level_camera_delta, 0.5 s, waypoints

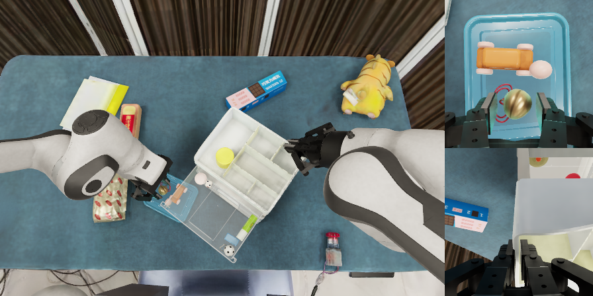R 153 603 229, -51 77 37, -59 -1 -80, 5. L -181 808 180, 23 96 -18, -46 -6 -88, 36. Camera 845, -1 94 35, 100 1 0

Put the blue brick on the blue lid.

R504501501500502499495 L500391501503503505500
